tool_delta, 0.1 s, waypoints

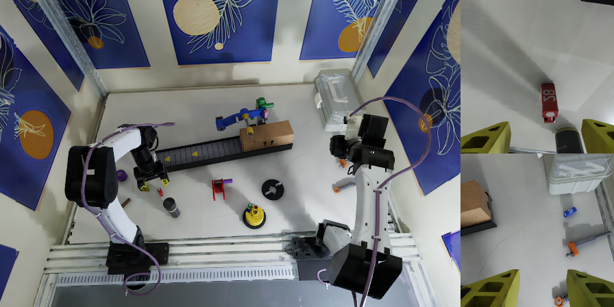R 331 713 475, 6 73 68, 100 0 -8, 33. L -299 888 419, 9 96 -28, 94 1 35, 51. Camera 941, -3 85 53, 100 3 0

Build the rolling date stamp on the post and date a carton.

R499500500500500501501 L502504519499504500499
